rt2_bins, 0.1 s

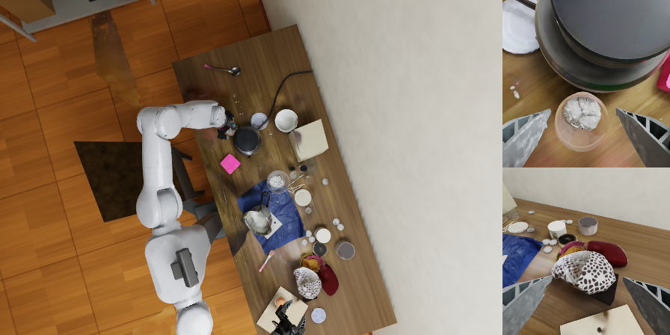R 346 -413 192, 75 28 -61, 35 -94 0, 82. L 299 470 45, 21 -15 -97, -58 -82 0, 76. Camera 324 181 1450, 2 5 -100, 95 -31 0

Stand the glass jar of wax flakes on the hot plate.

0 128 128 128 128 128 128 1 127 128 127 127 128 128 142
